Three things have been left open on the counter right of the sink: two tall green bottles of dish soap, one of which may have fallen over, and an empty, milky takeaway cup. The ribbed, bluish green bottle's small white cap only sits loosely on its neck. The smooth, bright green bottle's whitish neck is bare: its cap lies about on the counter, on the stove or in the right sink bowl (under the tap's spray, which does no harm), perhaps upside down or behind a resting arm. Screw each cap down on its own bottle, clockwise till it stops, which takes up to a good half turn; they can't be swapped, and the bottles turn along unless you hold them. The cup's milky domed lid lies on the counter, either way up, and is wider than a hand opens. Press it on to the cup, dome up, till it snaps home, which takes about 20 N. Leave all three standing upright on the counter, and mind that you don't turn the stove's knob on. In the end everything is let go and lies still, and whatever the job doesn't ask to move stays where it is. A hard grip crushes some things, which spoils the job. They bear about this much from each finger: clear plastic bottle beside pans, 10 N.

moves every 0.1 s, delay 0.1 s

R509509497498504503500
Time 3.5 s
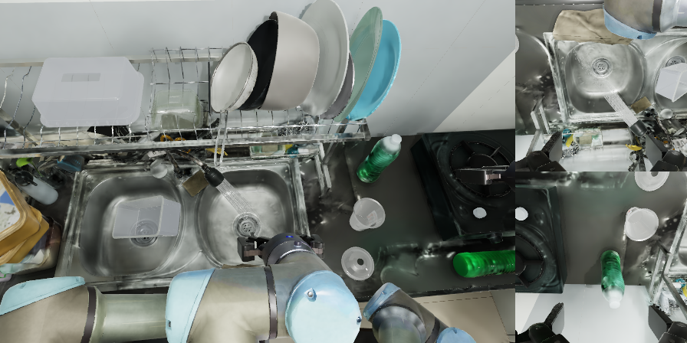C563 R634653328497587549400502491087 L517655291493587548400496494087

R518518494495508505500
R533534489491514510500
R541542486489517512500
R550550482488521515500
R551550482488521516500
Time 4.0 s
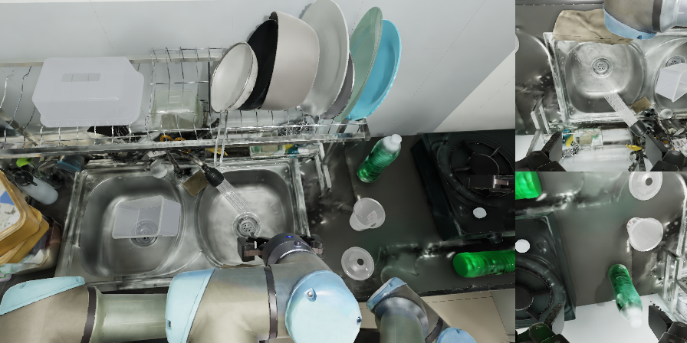C563 R645665324494592540401490508087 L517655291493587548400496494087

R552552481488521517500
R551552481489521517500
R551552479490521517500
R551551479490521517500
R551551478491520517500
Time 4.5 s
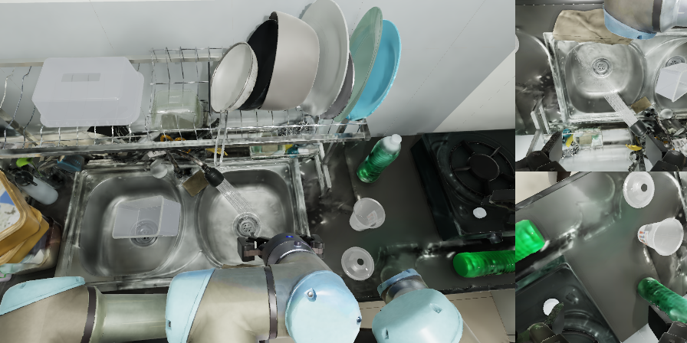C563 R668688315480594528415470543087 L517655291493587548400496494087

R551551478491520517500
R551551478492521518500
R551550479492521518500
R551550478493521517500
R551550478494520516500
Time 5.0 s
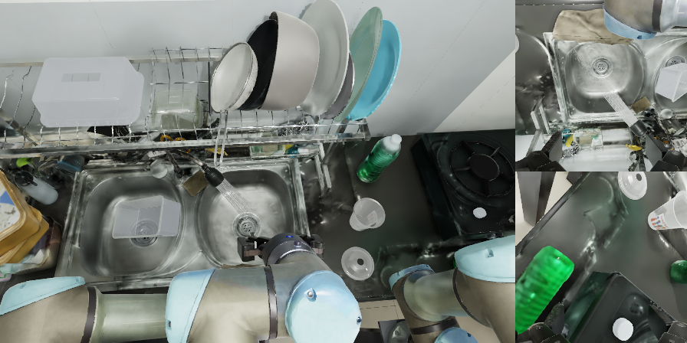C563 R691710305463590524444457571087 L517655291493587548400496494087

R551551477494520516500
R550550478494520516500
R547547479495519515500
R544544480496518514500
R534533484497514510500
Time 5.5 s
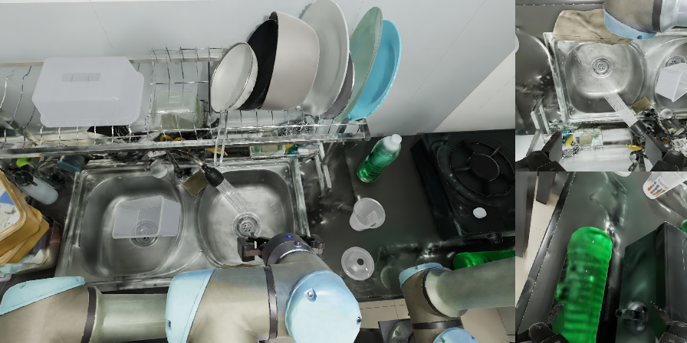C563 R712732295450581530479455587087 L517655291493587548400496494087

R525524488497510507500
R512511494499505503500
R506505497
hold
hold
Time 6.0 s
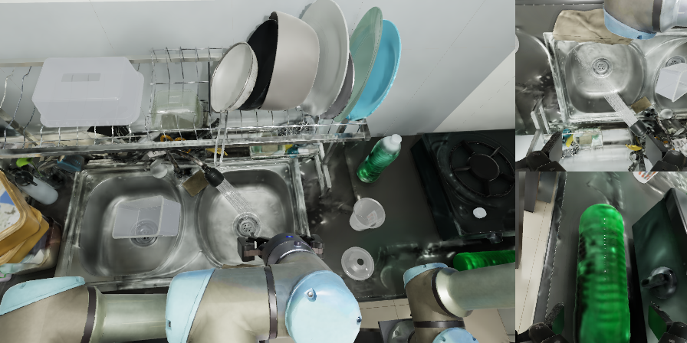C563 R721740291447578534493456590087 L517655291493587548400496494087

hold
R495508503
R489515506
R482525510
R480528511
R482525510
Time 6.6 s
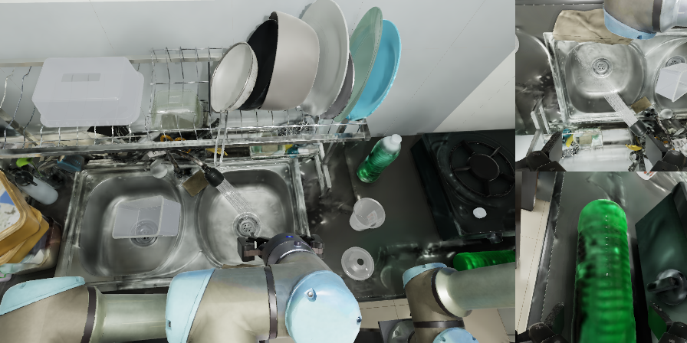C563 R717746293447578534493456589087 L517655291493587548400496494087

R487518507
R493509504500501500468
R497504502500501500468
R499501501500500500468
R500500501500500500481
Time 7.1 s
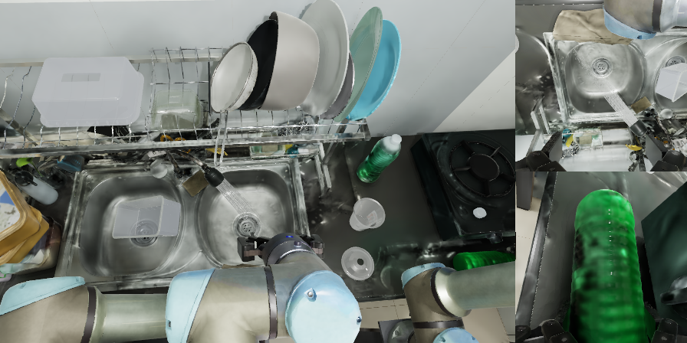C563 R712752296447578535494456590074 L517655291493587548400496494087

R500500501500500500481
R500500500499500500481
hold
hold
hold
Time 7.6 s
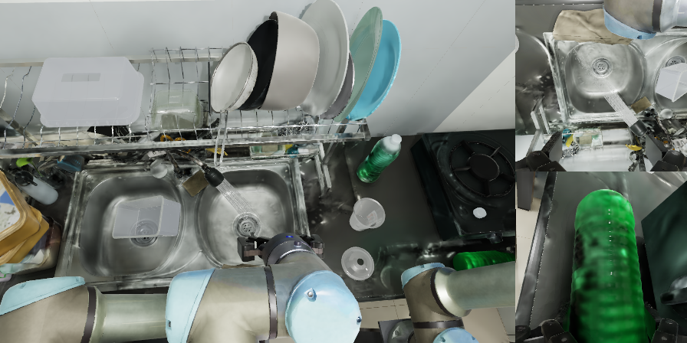C563 R712752296447578534494456590075 L517655291493587548400496494087

hold
R501487498
R501474495
R502459492
R501454491
R500448489498497495490
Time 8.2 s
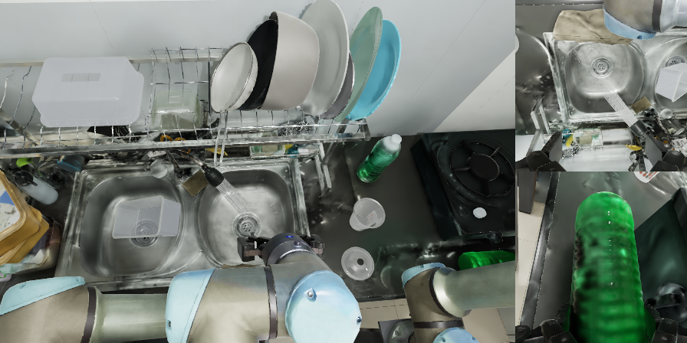C563 R712743294447578534494457590075 L517655291493587548400496494087

R498446489496493490490
R492461492491485478490
R486477497488479471490
R480490502485475465490
R479490504484476466490
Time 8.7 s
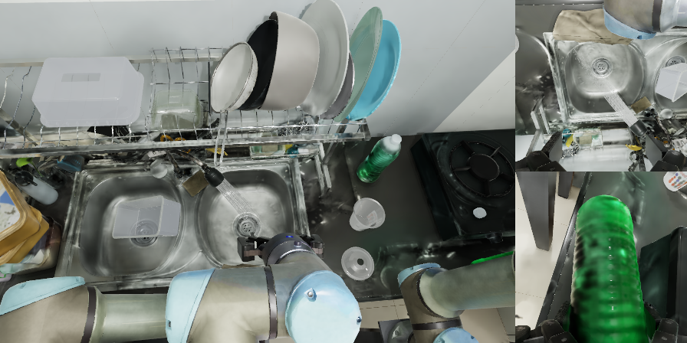C563 R709726291466593515466473590075 L517655291493587548400496494087

R473490508484477465490
R469488510485478464490
R460486512488479463490
R454484513490480462490
R444483513496482462490
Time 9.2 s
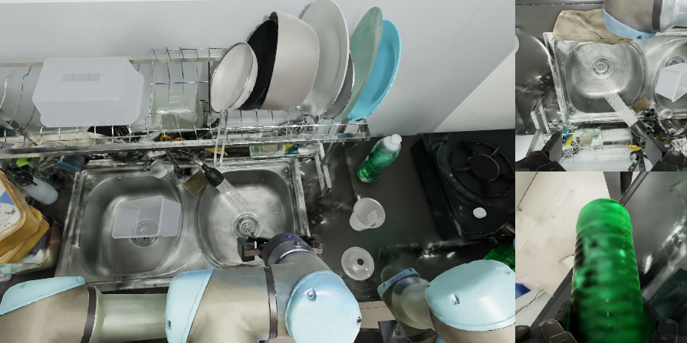C563 R695721294521597489435522573074 L517655291493587548400496494087

R438482513500482461490
R432483515511484465490
R430485518519486468490
R436493533531491483490
R442500546536493494490
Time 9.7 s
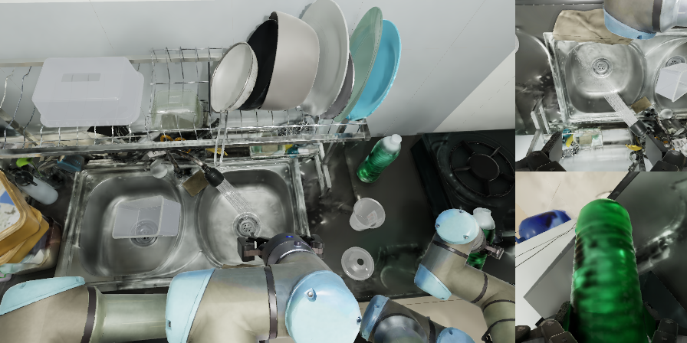C563 R666715302569572510439549562074 L517655291493587548400496494087

R459505562536496507490
R467507569533497510490
R485505569529499508490
R491503565526499503490
R499501545519501498490
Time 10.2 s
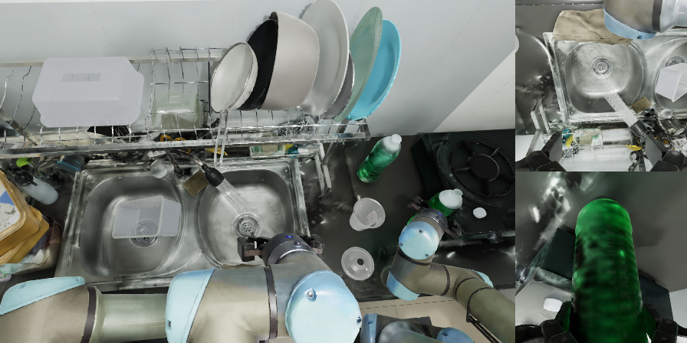C563 R651716329564560548434510575074 L517655291493587548400496494087

R500500530513501497490
R501499510506501497490
R501499505
hold
hold
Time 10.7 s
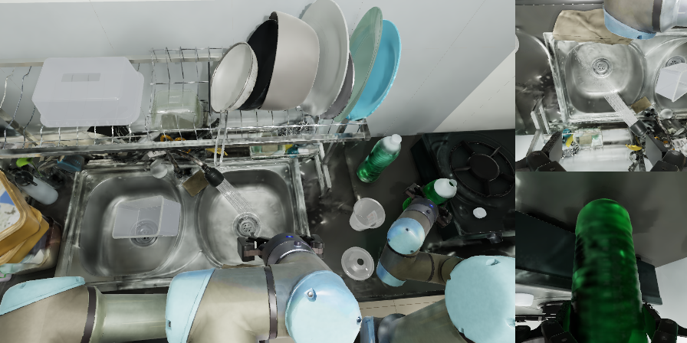C563 R651717340566550556435500576074 L517655291493587548400496494087

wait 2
R500508500498500503490
R500518500496500505490
R499523499495500506490
R499521499496500504490
R499516499498500503490
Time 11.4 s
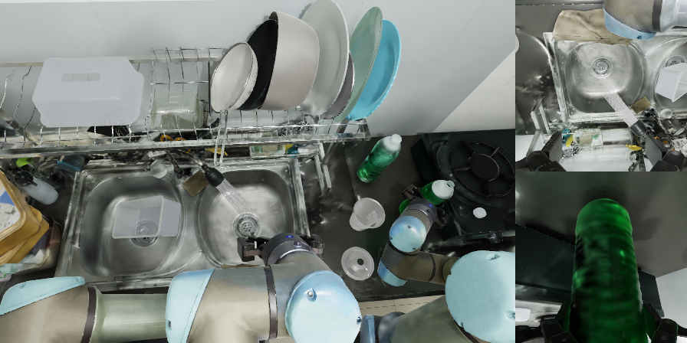C563 R651722340563556554435500576074 L517655291493587548400496494087

R500512500
R500506499
R500503499
hold
hold
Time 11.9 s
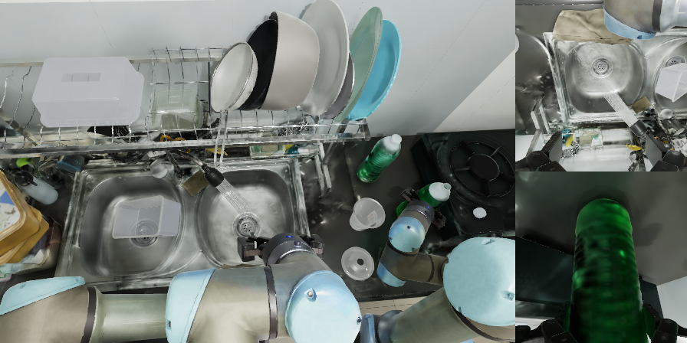C563 R651726340562557554435500576074 L517655291493587548400496494087

hold
R500500500500500500514 L509507503501504500500
R499500499 L518514505503508499500
R496496496500500500514 L534525510506514499500
R492493493500500500508 L542531512507517498500
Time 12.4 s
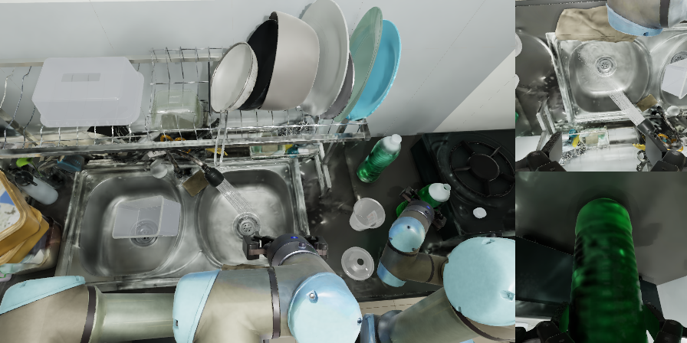C563 R651726339562557554435500576084 L522658292497586550400496500087

R479481482 L551538514509520498500
R469472473 L552540514510521498500
R472455473498494506494 L555541513512521499500
R483448479497488512494 L554541513513521499500
R504438492497480515489 L550538510513519499500
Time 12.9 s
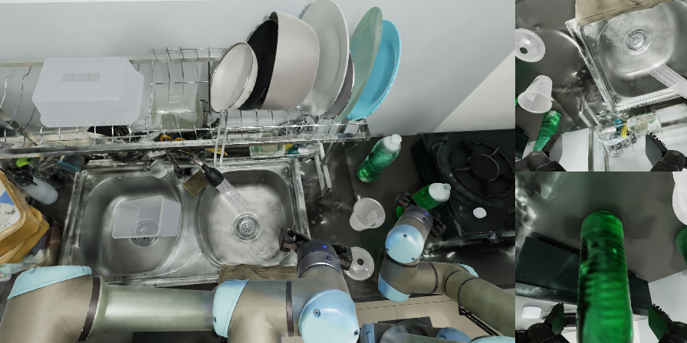C563 R641714331558561555432498573085 L544675298516578561405496530087

R516436501498475514495 L545535509513517499500
R541442510493477511490 L533525505510512500500
R553451512487481509494 L525519504508509500500
R568479510478485507490 L512509502504504500500
R573499506473485507495 L505505501
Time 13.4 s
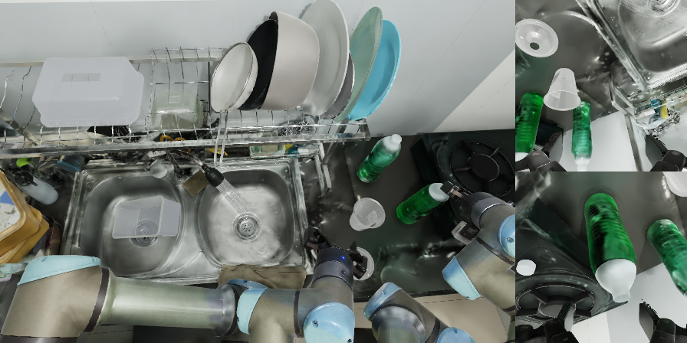C563 R655690332526576559413491549071 L561687301531567567413491549087

R567530497467479505489
R558543492464472502494
R544552487466466501490
R538549487468466501495
R527537490476474503493
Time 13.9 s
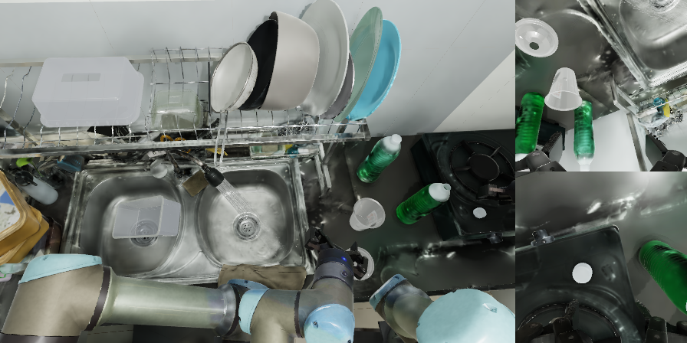C563 R682704330506598520401503514059 L561688301531566568413491549087

R522526494482482503500
R512511497492492503500
R505505499496496501500
hold
hold
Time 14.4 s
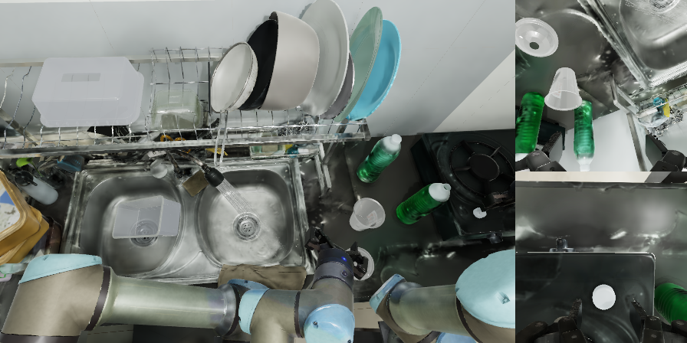C563 R689712328500600500400500492054 L561688301531566568413491549087

hold
hold
R499514500500500501494
R500528501500500501494
R500533500500500500492
R501527500
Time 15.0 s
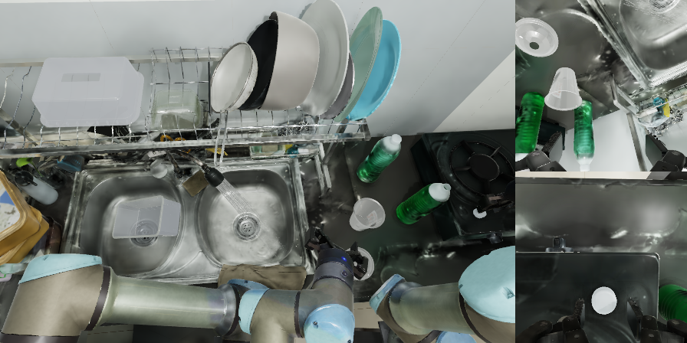C563 R689718328500600500400500492048 L561688301531566568413491549087

R500515499
R499508500
R499501500500500500469
R499501500500500500469
R500501499500500501470
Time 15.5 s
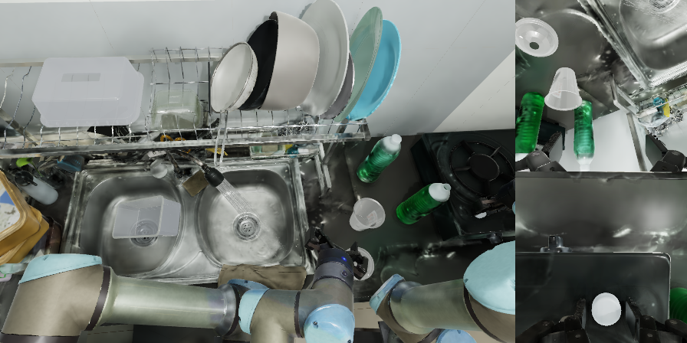C563 R689723328500600500400500492038 L561688301531566568413491549087

R500502499500500501484
R500501499500500501484
R500501500500500500484
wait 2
R500488500 L512505503503500501500
R500474500 L524509507507499502500
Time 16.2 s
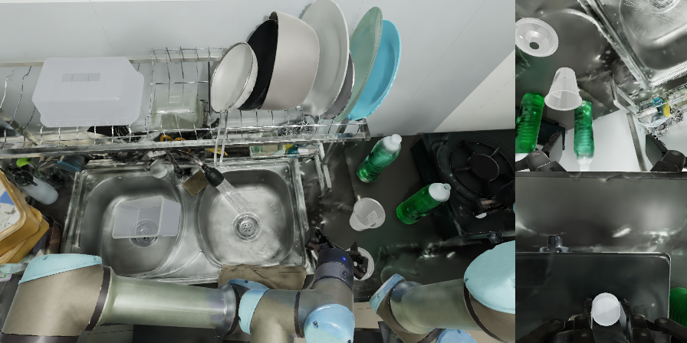C563 R689723328500600500400500492031 L562688301531566568413491549087

R490454506500502499490 L543521512513500504500
R480446511500503499490 L553527514517500505500
R461447522501506499490 L554537516513503505500
R451455528501507499490 L547539517508504504500
R444457532502508499490 L538537522498511501500
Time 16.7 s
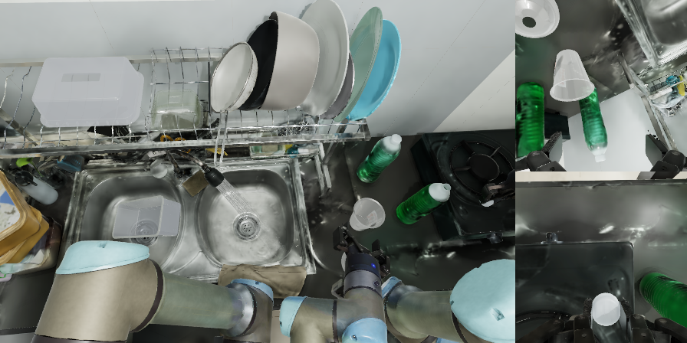C563 R680704333500600500400500497031 L582698307530554579415478547087

R446453531501507499490 L536533525493516499500
R446460524501507500490 L539519530490527495500
R443471519500506500490 L545511531490534492500
R453487508499505501490 L548506532490539491500
R464493502 L548510531490539492500
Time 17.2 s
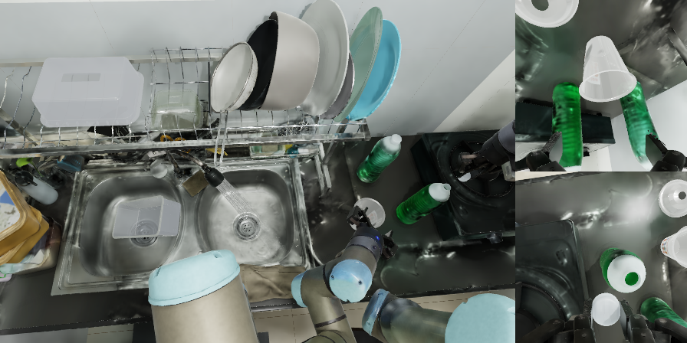C563 R655688344501600501400501508031 L601708318558559557436489576087

R483498498 L554513532491534494500
R492499499 L560514533493529495500
L563513529497520498500
L560513524500515500500
L546510515502508501500
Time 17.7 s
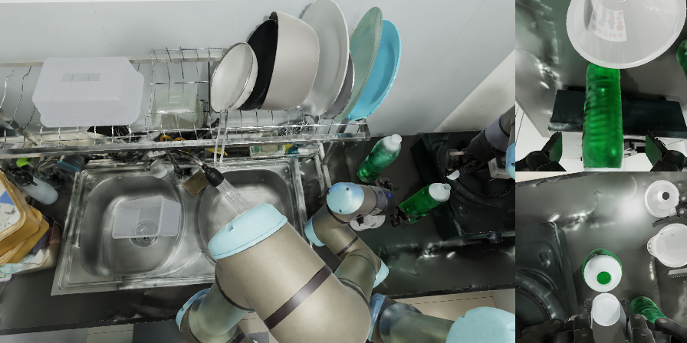C563 R649687344500600500400500509031 L626713332580557518477502597087

L534508510502506501500
L516505503
L507503502
L500502499
hold
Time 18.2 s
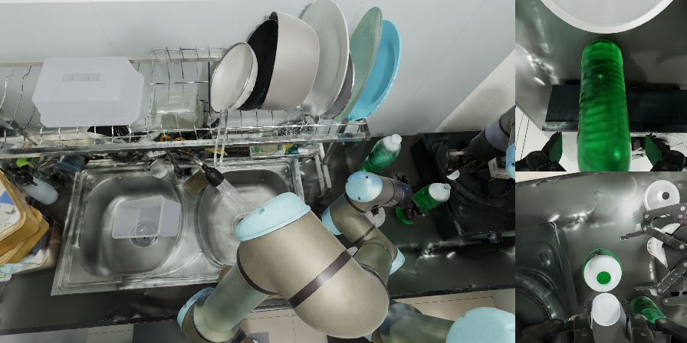C563 R649687344500600500400500509031 L638715336581558514483500599087

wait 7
L508506502
L516511504
L527518506
L530520507
L527518506
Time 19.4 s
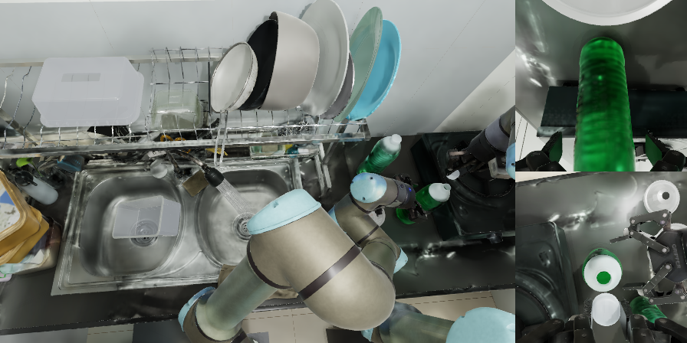C563 R649687344500600500400500509031 L644720337581558514484500599087

L520513504
L510506502500500500467
L505503501500500500467
L501500501500500500469
L501500500500500500481
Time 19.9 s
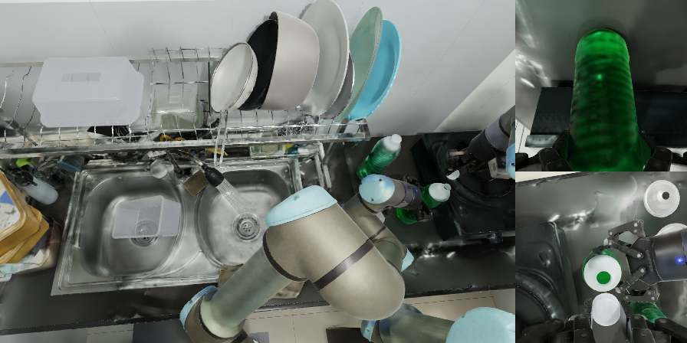C563 R649687344500600500400500509031 L650724338581558513484500599074

L501493500500500500481
L501486500500499500481
L501487500
L501489501
L501496501
L501496500
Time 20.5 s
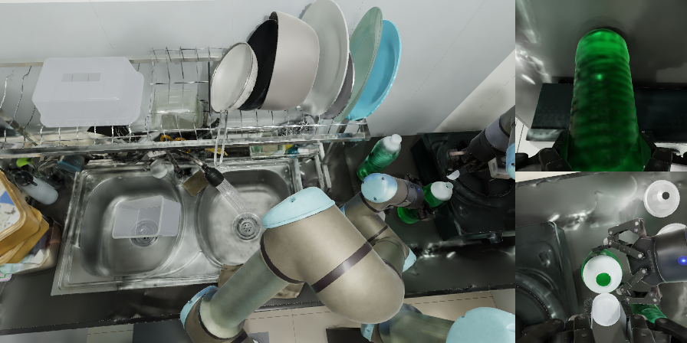C563 R649687344500600500400500509031 L650722338580558514483500599074

L501496500
L501496500
L501496500
L501497500
L501498500
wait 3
R500500488
R500500476
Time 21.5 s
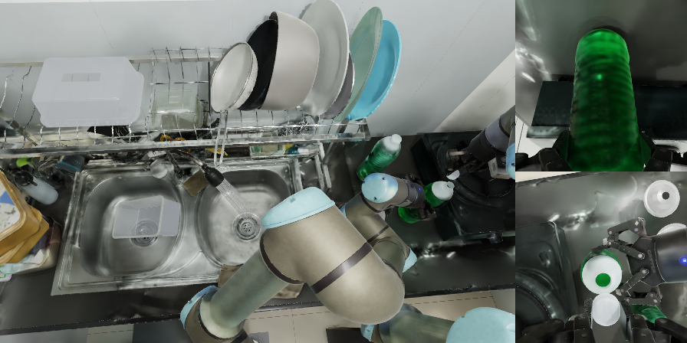C563 R649687344500600500400500509031 L650721338580558514483500599074

R500507476
R500514486
R500516496
R500512498
R501510500
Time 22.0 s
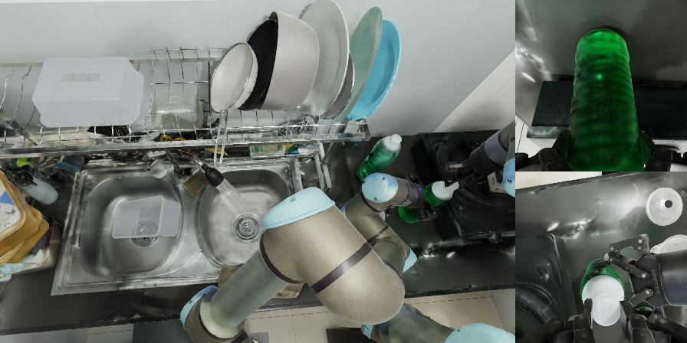C563 R649691337500600501400500509031 L651721338580558514483500599074

R501511499
R500510498 L499500502
R500509498 L498500502
R500506498 L498500502
R500504498 L499499502
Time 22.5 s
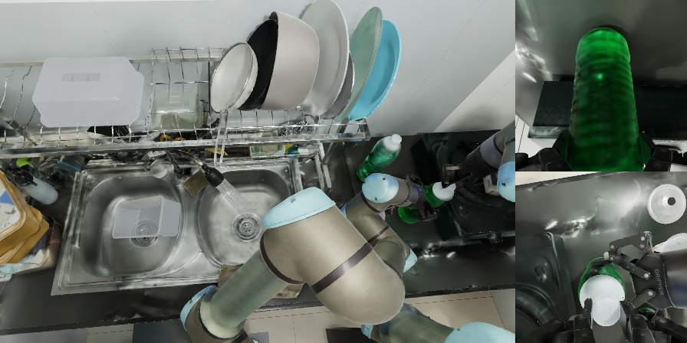C563 R649694337500600501400500509031 L651721338580558514483500599074

R500503498 L500498502
R500503498 L500498502
R500503498 L500498502
R500503498 L500498502
R500503498 L500498502
R500503498 L500498502
R500503498 L500498502
R500503498 L500498502
R500503498 L500498502
R500503498 L500498502
R500503498 L500498502
R500502498498510501490 L500498502
R500502498498521501490 L500498502
R501502498499534501490 L500498502
R501502498499540500490 L499499502
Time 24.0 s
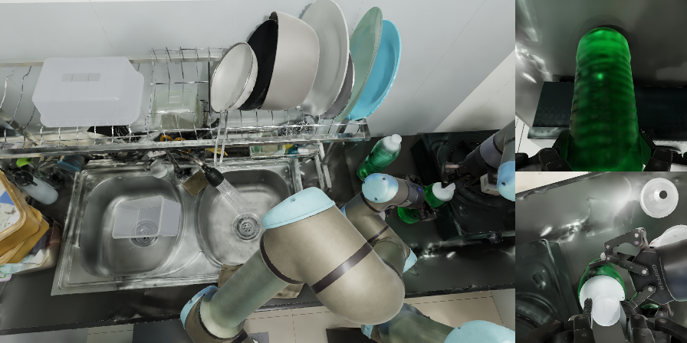C563 R649695337500600501403500525031 L651721338580558514483500599074

R501502499499536500490 L499499502
R501501499499529500490 L499500502
R501501499499514500490 L499500502
R500501499500506500490 L499499502
L499499502
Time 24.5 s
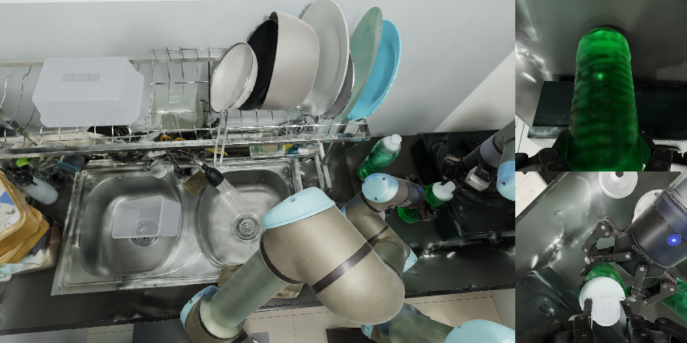C563 R649695337500600500423500563031 L651721338580558514483500599074

hold
R501501498
R501501498
R501501498
R500502498
R500502498
R500502498
R500501498
R500501498
R500501498
R500501498499514500490
R501500498499529500490
R501500498499546500490
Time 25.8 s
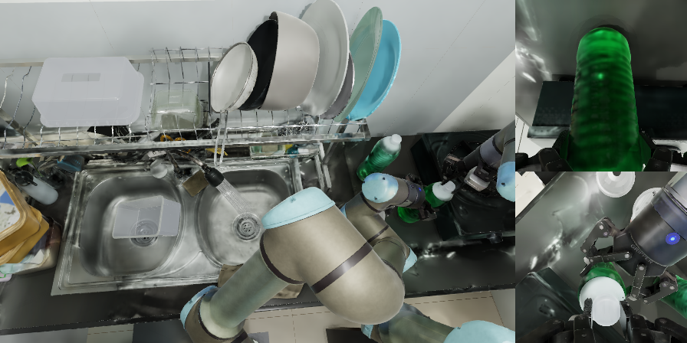C563 R649695337500600501428499570031 L651721338580558514483500599074

R501500498499551500490
R501500499499555500490
R501499499499555500490
R501500499499556500490
R500500499499556500490 L499501501
